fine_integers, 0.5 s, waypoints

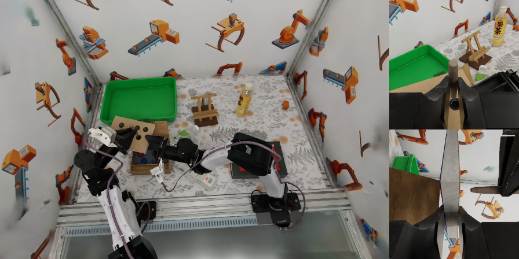R 243 216 188, 27 96 6, -15 -2 99, 17. L 237 255 274, 78 -61 12, -61 -79 -9, 11. Camera -193 27 950, 52 -1 -85, -5 -100 -2
24291,21590,18754,1255,19700,20443,1676,23685,25537,27397,17137,-6806,19929,1087

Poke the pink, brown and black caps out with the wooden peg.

24501,21606,18840,1233,19502,20412,0,23412,25216,28127,16812,-7372,20110,404
